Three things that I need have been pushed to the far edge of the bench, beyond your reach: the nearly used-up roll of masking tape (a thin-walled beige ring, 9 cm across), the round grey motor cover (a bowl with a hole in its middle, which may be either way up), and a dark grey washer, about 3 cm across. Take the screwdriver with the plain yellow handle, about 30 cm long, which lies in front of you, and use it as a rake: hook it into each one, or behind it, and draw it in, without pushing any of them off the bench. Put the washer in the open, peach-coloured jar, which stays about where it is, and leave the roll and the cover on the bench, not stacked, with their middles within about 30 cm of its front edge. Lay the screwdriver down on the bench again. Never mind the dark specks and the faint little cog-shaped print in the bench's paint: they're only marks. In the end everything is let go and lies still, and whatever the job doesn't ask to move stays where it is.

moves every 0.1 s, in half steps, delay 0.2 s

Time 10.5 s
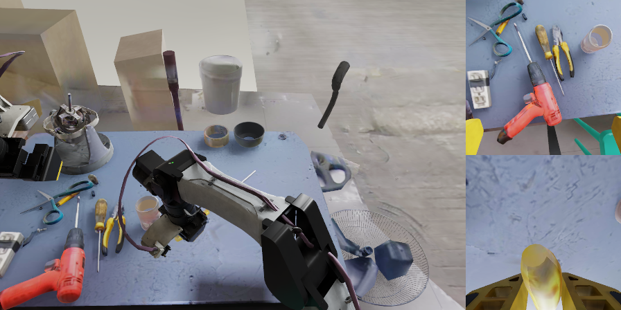C541 R474658368496596529426478564023 L409605356506589544600497491094

R485374558515532561490
R480362564518530566490
R482356564520530568490
R486360565518530566490
R490366565516528565490
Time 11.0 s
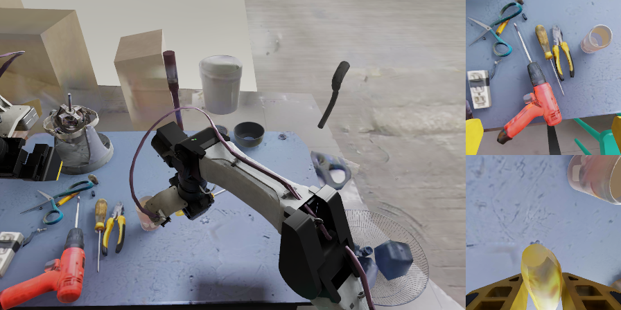C541 R475646378478592534447460575023 L409605356506589544600497491094

R496370566516528565490
R499364569518528566490
R503352569520528568490
R507348568522528568490
R511348569522528568490
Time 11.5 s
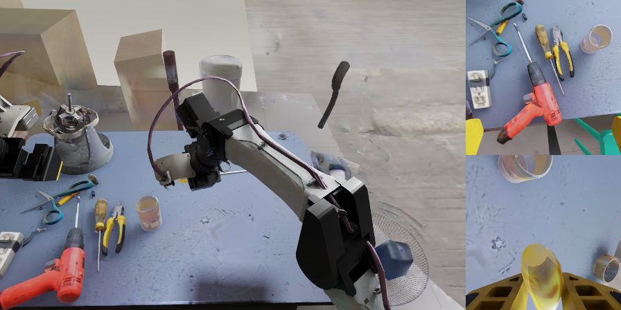C541 R478635390461582543476446581023 L409605356506589544600497491094

R518352568524526569490
R522352568524526569490
R526350567524526569490
R513364549524518554490
R515360547526516555490
